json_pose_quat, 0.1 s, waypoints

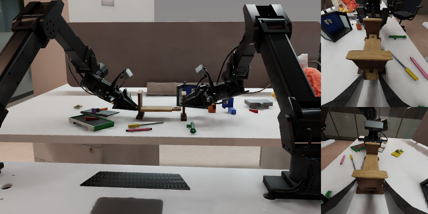R 474 -95 61, -2 96 -27, 100 2 0, 56. L 468 79 39, 1 -87 -49, -100 -2 0, 30. Camera -474 -85 264, 97 8 -23, 8 -100 0
{"right": {"position": [0.474, -0.095, 0.061], "rotation": [0.432, -0.557, -0.568, -0.425], "gripper": 0.056}, "left": {"position": [0.468, 0.079, 0.039], "rotation": [0.354, 0.617, -0.605, 0.358], "gripper": 0.030}}

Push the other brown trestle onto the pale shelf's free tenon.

{"right": {"position": [0.474, -0.095, 0.065], "rotation": [0.434, -0.553, -0.569, -0.427], "gripper": 0.015}, "left": {"position": [0.468, 0.078, 0.039], "rotation": [0.347, 0.619, -0.608, 0.358], "gripper": 0.000}}
